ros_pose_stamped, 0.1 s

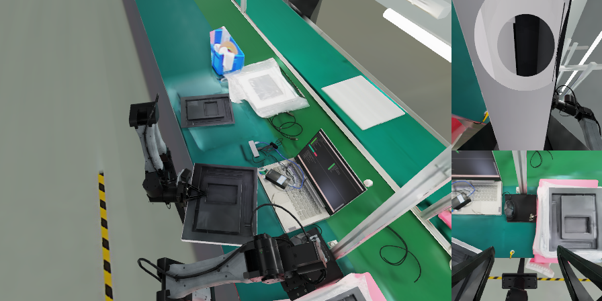R 277 -352 314, 47 2 -88, 2 -100 -1, 98. L 112 -7 207, 93 -36 -1, 0 -4 100, 23. Camera 48 -444 1075, 20 56 -81, 94 -34 -1
right_pose: {position: {x: 0.2767, y: -0.3520, z: 0.3140}, orientation: {x: -0.971, y: -0.008, z: -0.240, w: 0.006}}
right_gripper: {position: 0.0982}
left_pose: {position: {x: 0.1123, y: -0.0071, z: 0.2073}, orientation: {x: 0.593, y: 0.394, z: 0.408, w: 0.571}}
left_gripper: {position: 0.0225}

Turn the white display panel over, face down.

right_pose: {position: {x: 0.2767, y: -0.3520, z: 0.3141}, orientation: {x: -0.971, y: -0.008, z: -0.240, w: 0.007}}
left_pose: {position: {x: 0.1122, y: -0.0073, z: 0.2044}, orientation: {x: 0.593, y: 0.395, z: 0.406, w: 0.572}}
left_gripper: {position: 0.0000}
